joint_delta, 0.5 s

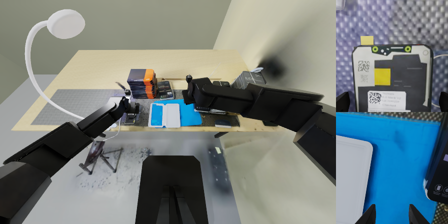R joints -54 26 83 -105 -60 -66 73, 531 -87 120, 23 5 -97, 20 -98 0, 31. L joints 22 -39 -46 92 48 35 -66, 530 274 16, 26 -1 -97, 0 -100 1, 85. Torso joints 25. Base. Camera 219 26 561, 49 1 -87, 1 -100 -1

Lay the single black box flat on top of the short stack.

R494493508504471495478499 L502476483596473518447492
